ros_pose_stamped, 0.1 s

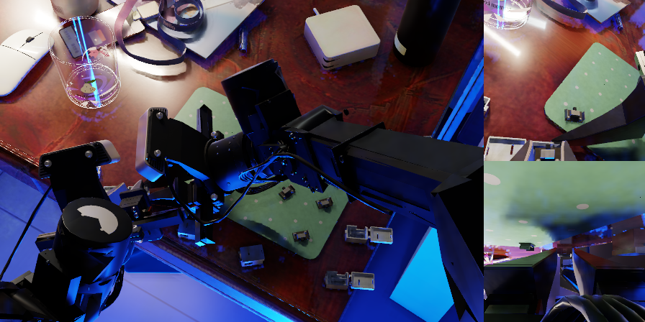R 375 89 13, -2 82 -57, -100 -3 -1, 15. L 366 111 32, 88 -15 -46, 4 -93 36, 17. Camera 0 1 704, 52 -2 -85, 1 -100 3
right_pose: {position: {x: 0.3754, y: 0.0889, z: 0.0130}, orientation: {x: -0.638, y: 0.615, z: 0.331, w: 0.326}}
right_gripper: {position: 0.0147}
left_pose: {position: {x: 0.3655, y: 0.1112, z: 0.0319}, orientation: {x: 0.848, y: 0.109, z: 0.497, w: 0.150}}
left_gripper: {position: 0.0166}

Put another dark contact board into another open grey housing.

right_pose: {position: {x: 0.3751, y: 0.0891, z: 0.0131}, orientation: {x: -0.638, y: 0.614, z: 0.332, w: 0.326}}
right_gripper: {position: 0.0050}
left_pose: {position: {x: 0.3693, y: 0.1098, z: 0.0299}, orientation: {x: 0.849, y: 0.106, z: 0.496, w: 0.151}}
left_gripper: {position: 0.0118}
